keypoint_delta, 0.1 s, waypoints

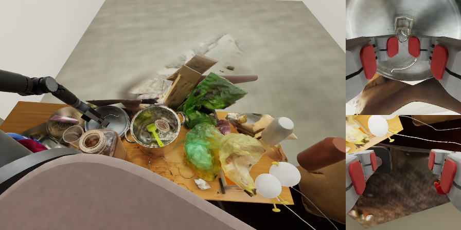R 542 496 -1, 0 100 -3, 88 -2 -48, 106. L -408 859 507, 12 98 17, -83 0 55, 17. Base. Head 29 56. Camera 914, 1 83 55, 100 -1 0

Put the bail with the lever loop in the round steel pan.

R501500499500500501499500500 L500500500504500497497500502 B500500500 E500500
